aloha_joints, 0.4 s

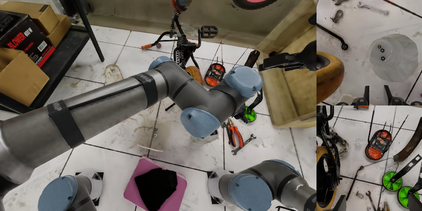R joints -72 -53 -111 -78 83 15, 373 -386 423, 48 2 -87, 1 -100 -2, 88. L joints -141 -102 -94 -74 90 26, 249 -193 205, 0 0 -100, -98 -21 0, 24. Camera 67 7 743, 45 -3 -89, -1 -100 3
[-2.466, -1.772, -1.643, -1.296, 1.573, 0.458, 0.27, -1.258, -0.931, -1.934, -1.357, 1.442, 0.263, 1.00]

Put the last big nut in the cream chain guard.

[-2.283, -1.617, -1.926, -1.174, 1.568, -0.086, 0.27, -1.258, -0.931, -1.934, -1.357, 1.442, 0.263, 1.00]
